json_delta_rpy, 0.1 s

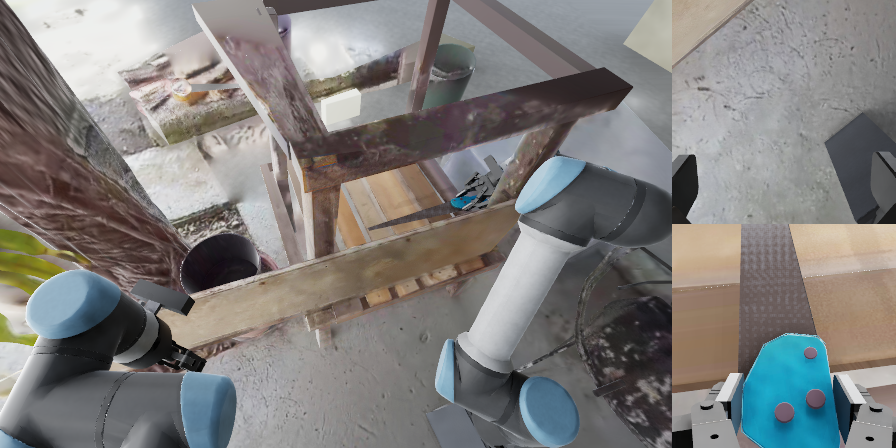R 589 -582 55, 12 67 -73, 98 -18 -1, 45. L 327 317 308, 1 0 -100, -64 -77 0, 85. Camera 95 100 941, 53 -22 -82, -37 -93 1

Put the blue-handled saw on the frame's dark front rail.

{"right": {"position": {"x": -1.7, "y": -5.3, "z": 8.9}, "rotation": {"roll": 0.4, "pitch": 0.0, "yaw": -1.9}, "grip": 0.06}}
